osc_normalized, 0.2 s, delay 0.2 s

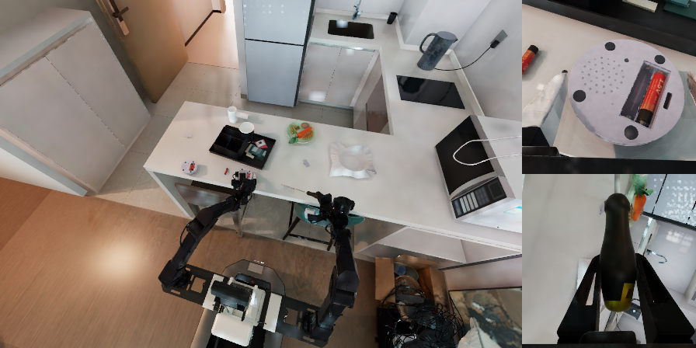R 507 -226 145, 77 45 -46, 33 33 88, 28. L 573 172 37, 90 29 -34, 31 -95 0, 100. Camera 26 -81 1023, 51 14 -85, 28 -96 0

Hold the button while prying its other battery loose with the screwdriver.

[0.000, 0.000, 0.000, 0.000, 0.000, 0.000, 1.00, -0.001, 0.002, 0.000, -0.004, -0.001, 0.002, -0.99]
